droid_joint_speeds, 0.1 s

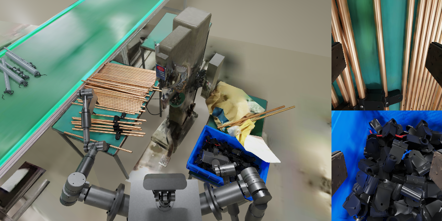R joints 77 -111 -100 -146 -21 91 27, 302 -336 187, 64 -21 -74, -31 -95 0, 77. L joints 24 91 -128 -49 7 95 -70, 714 539 138, 28 -3 -96, 94 -22 28, 78. Camera -183 10 1389, 57 -2 -82, -2 -100 1

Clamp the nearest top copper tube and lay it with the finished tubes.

[0.00, 0.00, 0.00, 0.00, 0.00, 0.00, 0.00, 0.00, -0.07, -0.11, -0.02, 0.78, -0.01, -0.91, -0.05, 0.00]
